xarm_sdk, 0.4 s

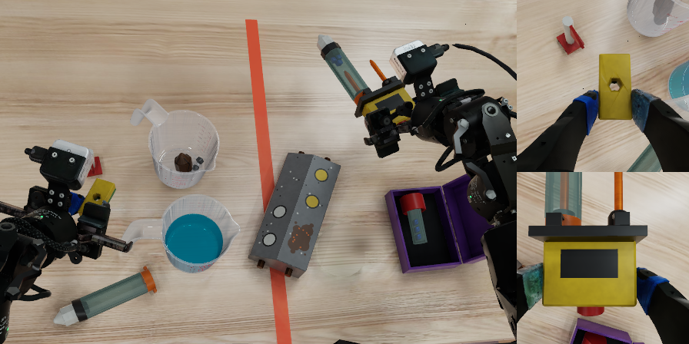R 402 -164 104, 52 10 -85, 36 -93 11, 67. L 280 245 80, 54 -37 -75, -38 -91 18, 26. Camera 1 202 865, 37 -20 -91, -8 -98 18
right.set_servo_cartesian([402.2, -163.8, 104.5, 172.8, -31.3, 24.9])
right.set_gripper_position(616)
left.set_servo_cartesian([280.1, 244.7, 79.5, 166.9, -39.4, -14.6])
left.set_gripper_position(239)

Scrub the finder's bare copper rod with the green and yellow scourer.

right.set_servo_cartesian([422.2, -110.3, 153.4, 160.3, -35.5, 30.6])
right.set_gripper_position(241)
left.set_servo_cartesian([314.0, 198.4, 142.0, 158.2, -34.0, -5.5])
left.set_gripper_position(0)
